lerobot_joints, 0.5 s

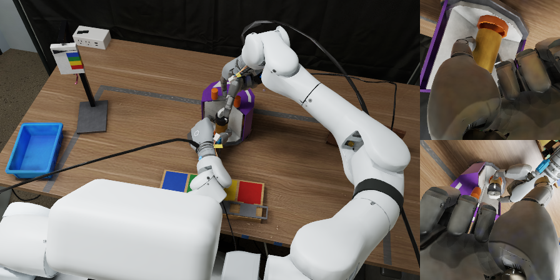R joints 17 -36 -70 -98 -17 -25 68, 572 -36 239, -32 1 -95, -94 -16 31, 93, tips -35 -103 244, -33 -216 245, -3 -139 141, 17 -141 135, 35 -148 125. L joints 47 -9 37 -81 31 51 38, 619 -7 57, 57 -36 -73, 53 85 -1, 33, tips -60 146 223, -63 196 226, -30 149 127, -9 151 124, 10 157 116. Camera -168 -104 1093, 58 10 -81, 17 -98 0
{"right_j1.pos": 16.9, "right_j2.pos": -36.1, "right_j3.pos": -69.6, "right_j4.pos": -97.8, "right_j5.pos": -16.9, "right_j6.pos": -25.2, "right_j7.pos": 67.8, "right_grip.pos": 98, "right_thumb_x.pos": -35.1, "right_thumb_y.pos": -103.3, "right_thumb_z.pos": 243.8, "right_index_x.pos": -32.8, "right_index_y.pos": -216.0, "right_index_z.pos": 244.6, "right_middle_x.pos": -3.2, "right_middle_y.pos": -139.2, "right_middle_z.pos": 141.4, "right_ring_x.pos": 16.9, "right_ring_y.pos": -140.9, "right_ring_z.pos": 134.9, "right_little_x.pos": 34.9, "right_little_y.pos": -147.6, "right_little_z.pos": 124.7, "left_j1.pos": 46.6, "left_j2.pos": -9.4, "left_j3.pos": 36.8, "left_j4.pos": -80.7, "left_j5.pos": 30.9, "left_j6.pos": 51.0, "left_j7.pos": 37.8, "left_grip.pos": 34, "left_thumb_x.pos": -60.2, "left_thumb_y.pos": 145.7, "left_thumb_z.pos": 222.9, "left_index_x.pos": -63.4, "left_index_y.pos": 196.2, "left_index_z.pos": 226.0, "left_middle_x.pos": -30.0, "left_middle_y.pos": 149.4, "left_middle_z.pos": 127.3, "left_ring_x.pos": -9.1, "left_ring_y.pos": 151.3, "left_ring_z.pos": 124.2, "left_little_x.pos": 10.4, "left_little_y.pos": 157.1, "left_little_z.pos": 116.0}

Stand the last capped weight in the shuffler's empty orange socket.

{"right_j1.pos": 17.0, "right_j2.pos": -36.2, "right_j3.pos": -69.8, "right_j4.pos": -97.8, "right_j5.pos": -16.9, "right_j6.pos": -25.2, "right_j7.pos": 67.7, "right_grip.pos": 100, "right_thumb_x.pos": -35.1, "right_thumb_y.pos": -103.4, "right_thumb_z.pos": 243.8, "right_index_x.pos": -32.8, "right_index_y.pos": -215.8, "right_index_z.pos": 244.7, "right_middle_x.pos": -3.2, "right_middle_y.pos": -139.2, "right_middle_z.pos": 141.4, "right_ring_x.pos": 16.9, "right_ring_y.pos": -140.9, "right_ring_z.pos": 134.9, "right_little_x.pos": 34.9, "right_little_y.pos": -147.6, "right_little_z.pos": 124.7, "left_j1.pos": 46.8, "left_j2.pos": -9.4, "left_j3.pos": 36.7, "left_j4.pos": -80.8, "left_j5.pos": 30.7, "left_j6.pos": 51.1, "left_j7.pos": 37.7, "left_grip.pos": 0, "left_thumb_x.pos": -60.2, "left_thumb_y.pos": 145.6, "left_thumb_z.pos": 222.9, "left_index_x.pos": -63.4, "left_index_y.pos": 196.1, "left_index_z.pos": 226.0, "left_middle_x.pos": -30.0, "left_middle_y.pos": 149.4, "left_middle_z.pos": 127.3, "left_ring_x.pos": -9.1, "left_ring_y.pos": 151.4, "left_ring_z.pos": 124.1, "left_little_x.pos": 10.4, "left_little_y.pos": 157.1, "left_little_z.pos": 116.0}
